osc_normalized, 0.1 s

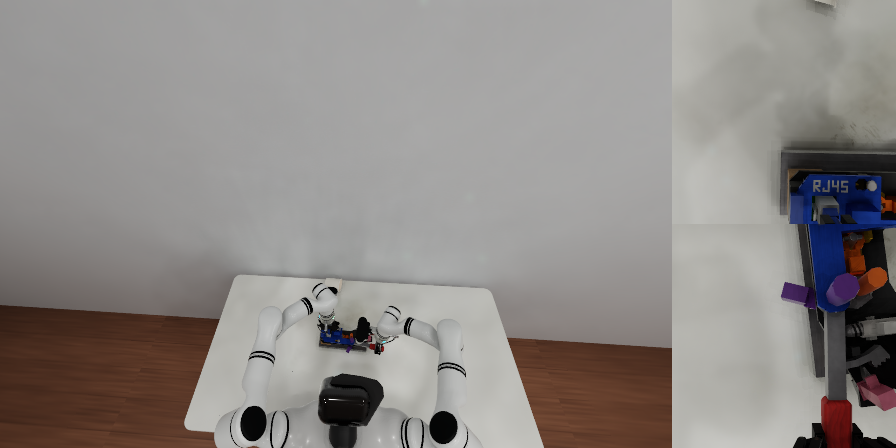R 335 -142 71, 1 2 -100, 98 -18 0, 22. L 380 72 129, -9 2 -100, -6 -100 -1, 11. Camera -51 22 1338, 66 3 -75, 4 -100 0

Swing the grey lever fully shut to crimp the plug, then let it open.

[-0.018, 0.004, 0.000, 0.001, 0.000, -0.050, 1.00, 0.000, 0.000, 0.000, 0.000, 0.000, 0.000, 1.00]
